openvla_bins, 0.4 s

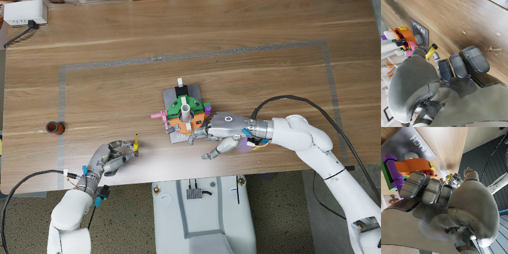R 26 67 742, -57 56 60, 68 74 -4, 44, tips -59 -133 237, -57 -187 236, -27 -142 136, -6 -143 132, 16 -145 128. L -181 76 798, 86 -11 49, -49 -39 78, 12, tips -44 158 223, -44 179 224, -21 153 128, -1 156 123, 20 157 118. Camera 888, 0 -16 -99

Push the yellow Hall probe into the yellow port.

128 128 128 128 128 128 127 128 128 128 128 128 128 128 128 128 128 128 128 128 128 128 163 150 117 132 165 119 0 128 128 128 128 128 128 128 128 128 128 128 128 128 128 128
